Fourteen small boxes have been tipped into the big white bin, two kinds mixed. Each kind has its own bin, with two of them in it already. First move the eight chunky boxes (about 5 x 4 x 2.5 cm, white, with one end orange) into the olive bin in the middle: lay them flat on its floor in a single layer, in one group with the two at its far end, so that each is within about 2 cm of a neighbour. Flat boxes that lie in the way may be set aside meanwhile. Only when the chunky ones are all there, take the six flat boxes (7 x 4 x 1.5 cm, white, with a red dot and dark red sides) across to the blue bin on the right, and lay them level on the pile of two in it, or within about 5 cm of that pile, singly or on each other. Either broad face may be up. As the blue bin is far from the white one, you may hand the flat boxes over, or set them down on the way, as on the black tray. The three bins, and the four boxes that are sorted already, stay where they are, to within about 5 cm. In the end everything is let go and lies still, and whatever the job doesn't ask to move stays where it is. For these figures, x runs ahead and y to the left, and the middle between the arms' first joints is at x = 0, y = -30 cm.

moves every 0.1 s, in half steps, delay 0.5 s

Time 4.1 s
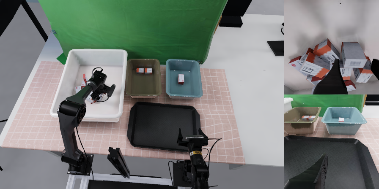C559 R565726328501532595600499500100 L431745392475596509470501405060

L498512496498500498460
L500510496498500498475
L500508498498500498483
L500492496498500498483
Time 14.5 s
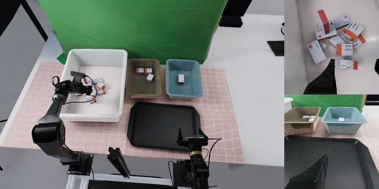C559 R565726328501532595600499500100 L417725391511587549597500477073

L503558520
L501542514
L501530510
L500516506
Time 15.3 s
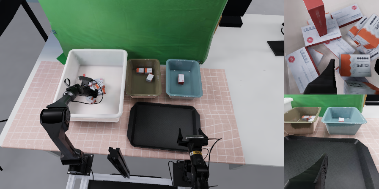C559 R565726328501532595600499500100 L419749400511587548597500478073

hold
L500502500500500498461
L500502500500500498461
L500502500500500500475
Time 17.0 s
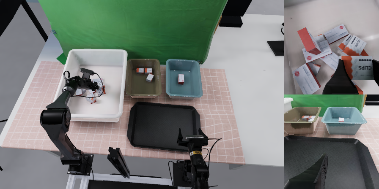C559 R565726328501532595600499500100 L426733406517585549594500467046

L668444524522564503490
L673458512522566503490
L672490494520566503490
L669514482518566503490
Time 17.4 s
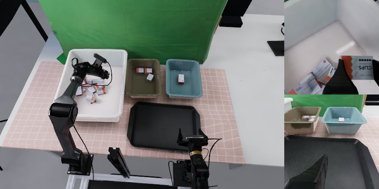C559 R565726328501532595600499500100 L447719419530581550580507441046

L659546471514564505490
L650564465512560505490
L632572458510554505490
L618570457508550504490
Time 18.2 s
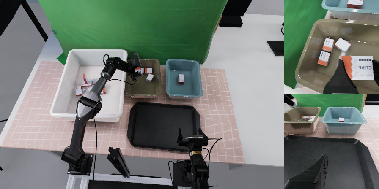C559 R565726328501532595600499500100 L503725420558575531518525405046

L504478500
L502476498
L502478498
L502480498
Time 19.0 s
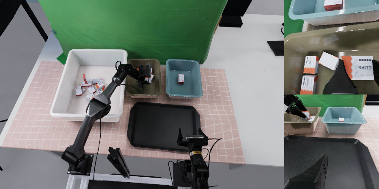C559 R565726328501532595600499500100 L513737417561576522501527404046

L500494500
hold
hold
hold
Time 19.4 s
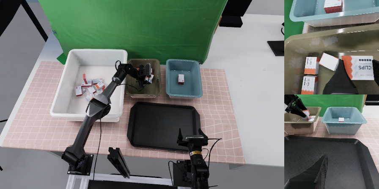C559 R565726328501532595600499500100 L514735417561576522501527404046

L504518504
L508536506502502498490
L516558507
L522580507
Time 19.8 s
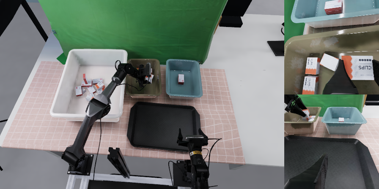C559 R565726328501532595600499500100 L514734417562576522501527404046

L524582507
L526582502
L520566499
L518548501
L512530501502498500518
L508524502502498500518
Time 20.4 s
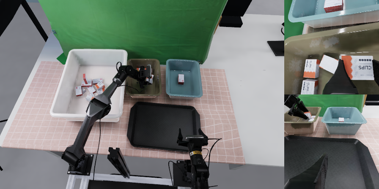C559 R565726328501532595600499500100 L515740418563574523500529404046

L508520500500500500512
L506514498
L500498496
L492486492
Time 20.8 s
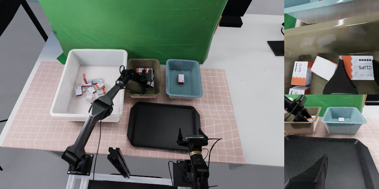C559 R565726328501532595600499500100 L518749418562575522500528404051

L476462495496498502500
L460438500498494502500
L431420512496486502500
L403414524496478504500
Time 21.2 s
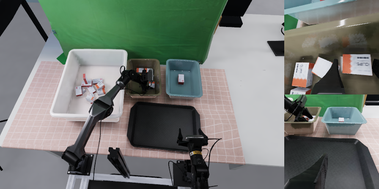C559 R565726328501532595600499500100 L518749418563574524501530405063

L379412527494472506496
L367412526494470508500
L357420518492466508500
L350428513490464509500
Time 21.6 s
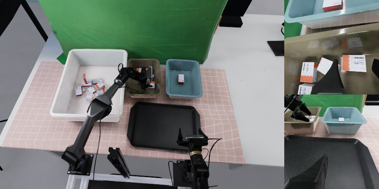C559 R565726328501532595600499500100 L516740418564573524501530405063

L340446503488460509500
L335460496489458511500
L329488484483456511500
L326508474479454513500
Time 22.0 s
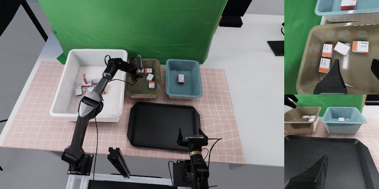C559 R565726328501532595600499500100 L495719423558574534517531406060

L327538462471452514500
L333560452465452516500
L349574445463458516500
L362580440461462516500
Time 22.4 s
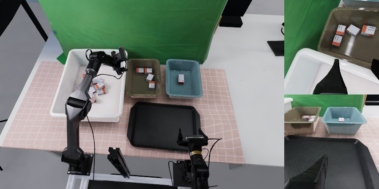C559 R565726328501532595600499500100 L472708424548577542534528410060

L411580457469476514500
L452578475477490511500
L481556487486498507500
L494540494492500504500
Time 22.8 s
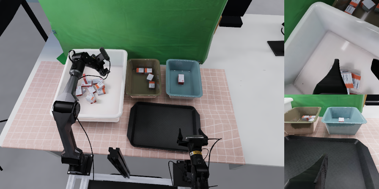C559 R565726328501532595600499500100 L444710418531585542555520419060

L494532498494500504500
L496528500
L496526500
L496526500
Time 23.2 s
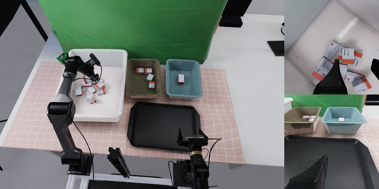C559 R565726328501532595600499500100 L430720411521592532564512424060

L498522500
L500516500
L500508500
hold
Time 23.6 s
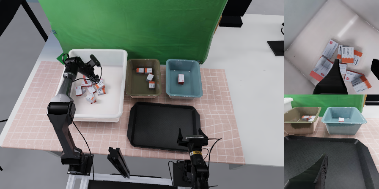C559 R565726328501532595600499500100 L429721411521593532564512424060

hold
hold
L504516502496500500500
L506534506492500500500
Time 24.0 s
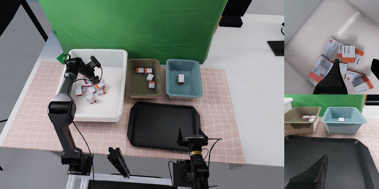C559 R565726328501532595600499500100 L429724411519593530563511424060

L511560509486500501500
L513576513484498501500
L513576515484498501500
L511568513484498501500
L507554514490498501500
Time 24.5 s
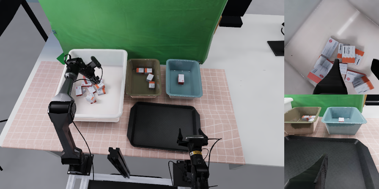C559 R565726328501532595600499500100 L429725411519594529563511423060

L505544510
L502530506
L502520508
L502512504
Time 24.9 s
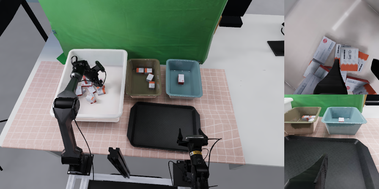C559 R565726328501532595600499500100 L432741412518597517563502422060

L502506500
hold
hold
L500498500500500498460
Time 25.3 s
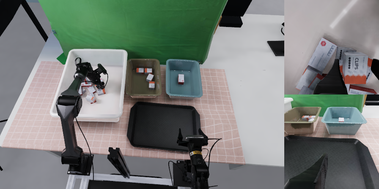C559 R565726328501532595600499500100 L432747413518597515563500423060

L500500500500500500460
L500500500500500500475
L500500500500500498489
L500484500500500500489
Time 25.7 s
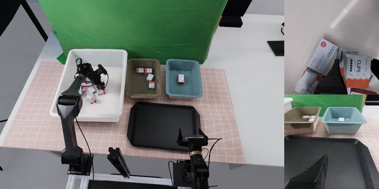C559 R565726328501532595600499500100 L432748413518597515563501423060

L500470498500500500489
L504444500506498498490
L508418504512496497490
L537394516519488491490
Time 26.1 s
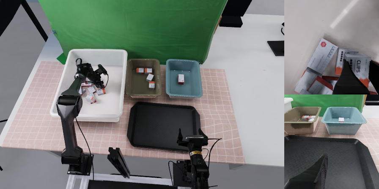C559 R565726328501532595600499500100 L432748413518597515563501423031

L564382524523480487490
L594374527523474479490
L610368524523470475490
L623372515518466469490
L631378506514464465490
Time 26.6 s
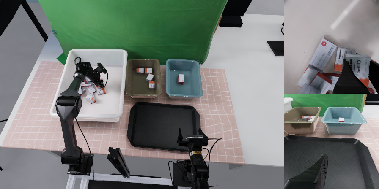C559 R565726328501532595600499500100 L433741414518596519565503424031

L640400498506462460490
L648416491500462458490
L653450483490462459490
L657482479482464459490
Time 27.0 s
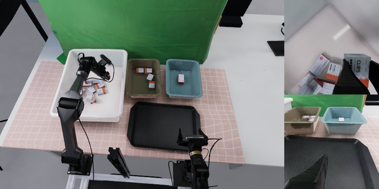C559 R565726328501532595600499500100 L447726418524592532574504433031

L651520471472464466490
L644542465468466470490
L634560460465466476490
L624572457465468482490
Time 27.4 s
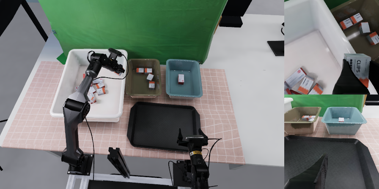C559 R565726328501532595600499500100 L471711418534585541586490450031

L606574456465470486490
L592570457467472490490
L557556475478478493490
L530546492486486495490
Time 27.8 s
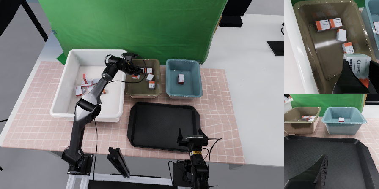C559 R565726328501532595600499500100 L500718412542584534590465473031

L508520504494492496490
L502502508
L500490508
L501484510
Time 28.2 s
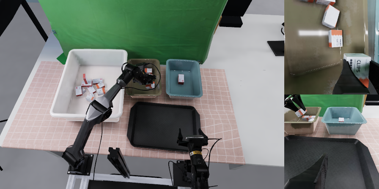C559 R565726328501532595600499500100 L515731405543587524590458493031

L501484510
L501484510
L500488508
L500492504
